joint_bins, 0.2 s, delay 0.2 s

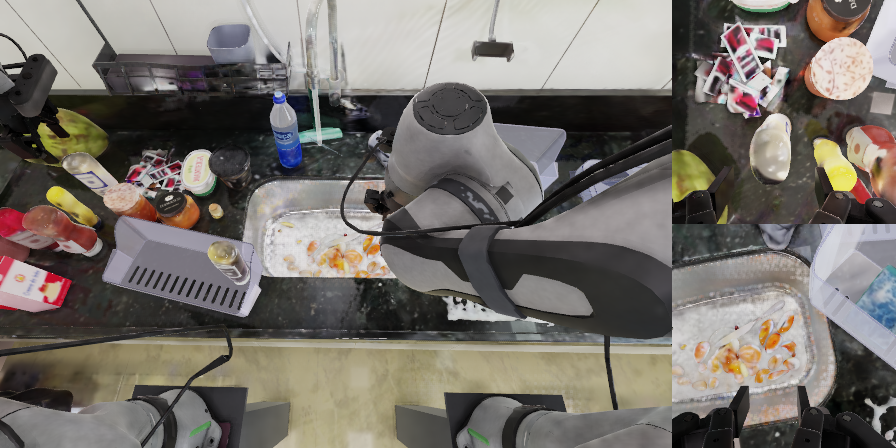R joints 16 -12 13 -157 -10 154 47, 391 -113 309, 21 -3 -98, -17 -99 -1, 44. L joints -9 17 41 -113 -13 126 121, 523 609 359, 1 1 -100, -99 -12 -1, 69. Camera 74 -3 863, 47 2 -88, 2 -100 -1

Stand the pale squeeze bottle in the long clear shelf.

128 128 128 128 128 128 128 127 129 129 128 129 127 128 129 198
